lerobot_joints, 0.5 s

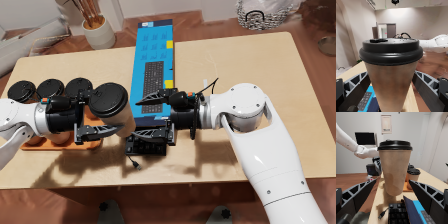R joints -63 -50 60 -82 39 3 74, 418 -52 208, -1 99 -13, 100 1 -1, 82. L joints 66 -47 -54 -98 -42 8 -47, 428 -7 229, 21 -97 -14, -98 -21 -1, 75. Camera 138 -210 703, 51 15 -84, 7 -99 -13
{"right_j1.pos": -63.4, "right_j2.pos": -49.5, "right_j3.pos": 60.4, "right_j4.pos": -82.2, "right_j5.pos": 39.2, "right_j6.pos": 3.2, "right_j7.pos": 74.0, "right_grip.pos": 99, "left_j1.pos": 65.9, "left_j2.pos": -46.9, "left_j3.pos": -53.7, "left_j4.pos": -98.5, "left_j5.pos": -42.2, "left_j6.pos": 8.1, "left_j7.pos": -46.7, "left_grip.pos": 90}

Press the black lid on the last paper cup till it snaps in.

{"right_j1.pos": -61.1, "right_j2.pos": -43.5, "right_j3.pos": 63.6, "right_j4.pos": -91.7, "right_j5.pos": 43.8, "right_j6.pos": 12.9, "right_j7.pos": 70.0, "right_grip.pos": 100, "left_j1.pos": 76.7, "left_j2.pos": -44.4, "left_j3.pos": -57.6, "left_j4.pos": -110.6, "left_j5.pos": -41.8, "left_j6.pos": 11.1, "left_j7.pos": -26.9, "left_grip.pos": 78}
